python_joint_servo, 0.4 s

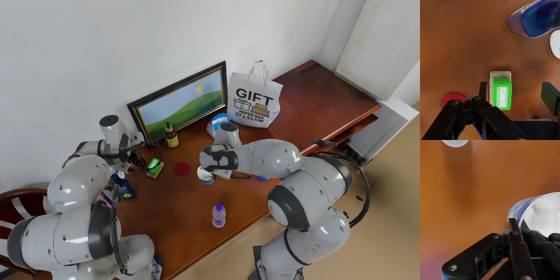R joints 18 0 12 -142 21 139 36, 380 -44 146, -14 19 -97, 41 90 12, 6. L joints 11 -17 -8 -148 -3 131 30, 419 331 220, 0 0 -100, 43 90 0, 70. Camera -151 -28 1222, 57 0 -82, -4 -100 -3
right.servo_j([0.306, -0.001, 0.211, -2.485, 0.359, 2.427, 0.632])
right.gripper.move(0.006)
left.servo_j([0.198, -0.292, -0.134, -2.582, -0.050, 2.293, 0.525])
left.gripper.move(0.070)

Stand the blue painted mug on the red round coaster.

right.servo_j([0.409, 0.248, 0.226, -2.208, 0.308, 2.525, 1.107])
right.gripper.move(0.000)
